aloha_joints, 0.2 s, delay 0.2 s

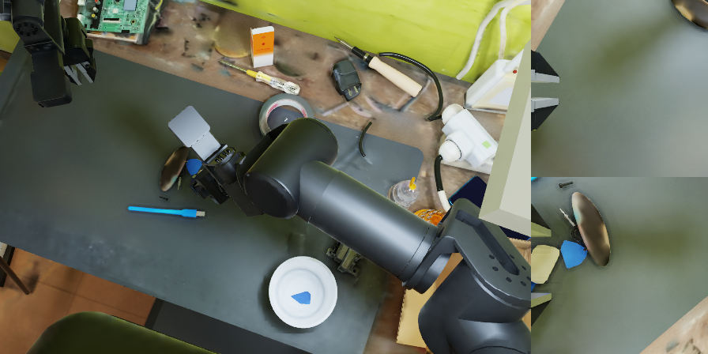R joints -55 -8 85 -86 -71 55 -23, 350 156 39, 20 43 -88, 91 -43 0, 54. L joints -60 65 -73 -71 -30 -49 -64, 419 424 105, 0 0 -100, -54 84 0, 15. Camera 157 -23 873, 25 10 -96, 36 -93 0
[-1.051, 1.129, -1.266, -1.238, -0.523, -0.847, -1.110, 0.14, -0.963, -0.136, 1.485, -1.494, -1.247, 0.966, -0.399, 0.50]

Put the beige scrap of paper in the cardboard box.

[-1.051, 1.129, -1.266, -1.238, -0.523, -0.847, -1.110, 0.16, -0.956, -0.101, 1.511, -1.425, -1.213, 0.932, -0.360, 0.51]
